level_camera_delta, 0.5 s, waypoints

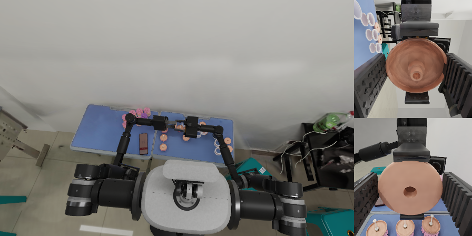R 13 1090 575, -99 1 12, 12 -1 99, 57. L 0 1092 577, 99 0 -12, 0 -100 -1, 51. Camera 1301, 1 87 50, 100 -1 0

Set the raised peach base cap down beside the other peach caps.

R500500500500500500482 L500500500500500500494
